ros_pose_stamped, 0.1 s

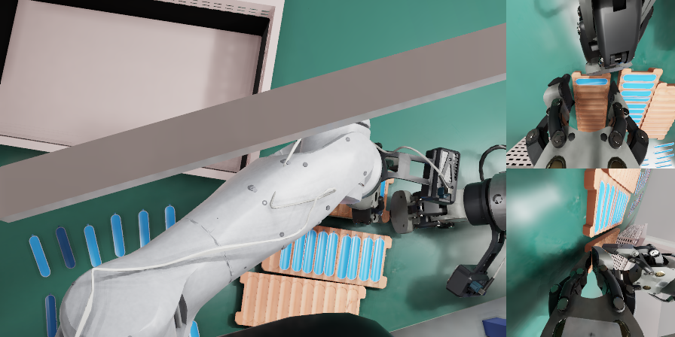R 275 -239 21, 13 80 -58, 9 58 81, 0. L 309 -221 34, -13 -33 -94, -93 36 0, 62. Camera 205 -17 1186, 15 -4 -99, -23 -97 0
right_pose: {position: {x: 0.2752, y: -0.2390, z: 0.0210}, orientation: {x: 0.071, y: 0.887, z: 0.454, w: 0.036}}
right_gripper: {position: 0.0000}
left_pose: {position: {x: 0.3088, y: -0.2214, z: 0.0342}, orientation: {x: 0.556, y: -0.812, z: 0.103, w: 0.147}}
left_gripper: {position: 0.0624}

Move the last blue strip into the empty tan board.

right_pose: {position: {x: 0.2752, y: -0.2390, z: 0.0209}, orientation: {x: 0.071, y: 0.887, z: 0.455, w: 0.037}}
left_pose: {position: {x: 0.3062, y: -0.2228, z: 0.0261}, orientation: {x: 0.556, y: -0.812, z: 0.102, w: 0.148}}
left_gripper: {position: 0.0629}
